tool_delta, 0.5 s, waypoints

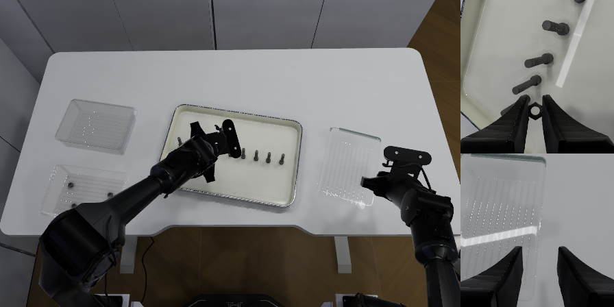R 344 748 291, 12 82 56, 98 0 -21, 29. L -79 791 392, -1 88 48, 26 47 -85, 12. Camera 869, -2 90 44, 100 2 0

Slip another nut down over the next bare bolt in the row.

R500500500500500500501 L509484519500499496488
